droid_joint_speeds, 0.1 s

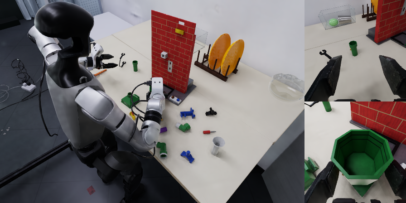R joints -33 -37 32 -8 38 37 13, 330 -17 36, 54 67 -50, 77 -64 -2, 62. L joints -18 106 -75 -28 -61 -48 29, 262 230 121, 95 -19 -25, -23 -96 -14, 60. Camera -118 -534 683, 44 54 -72, 77 -64 0

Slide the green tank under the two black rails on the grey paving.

[-0.07, 0.05, 0.02, 0.10, -0.02, -0.01, 0.03, 0.75, 0.00, 0.00, 0.00, 0.00, 0.00, 0.00, 0.00, 0.29]
